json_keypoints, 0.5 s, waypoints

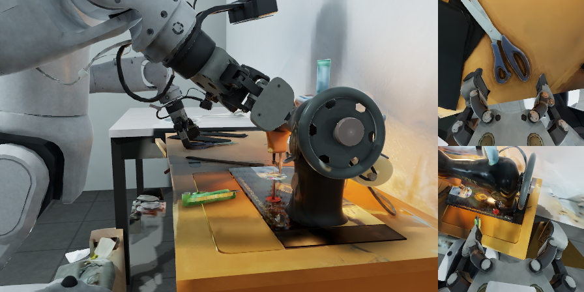R 348 -347 176, 77 21 -61, 27 -96 0, 121. L 308 316 18, 40 -7 -92, -23 -97 -3, 103. Camera 215 -792 222, 16 97 -19, 99 -17 0
{"right": {"points": [256.0, -372.5, 248.4, 329.3, -279.2, 175.9, 366.7, -414.7, 175.6]}, "left": {"points": [260.1, 324.0, 127.6, 293.6, 256.0, 16.0, 321.9, 376.0, 19.5]}}

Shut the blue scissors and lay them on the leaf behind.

{"left": {"points": [264.9, 323.4, 119.8, 301.4, 275.8, 8.1, 320.3, 355.2, 10.3]}}
